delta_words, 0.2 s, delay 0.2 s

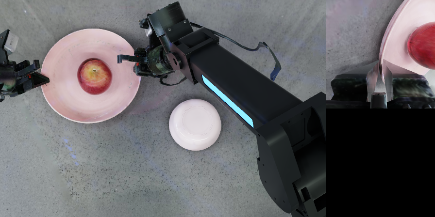R -58 692 249, -54 83 13, -84 -54 -8, 6. L -271 687 218, 52 82 23, -82 55 -13, 6. Camera 719, 0 98 22, 100 0 0

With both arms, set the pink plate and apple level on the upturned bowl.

R right 33 up 60 near 14 tipleft 1 close 5 L right 33 up 59 near 12 tipaway 1 tipright 1 close 6
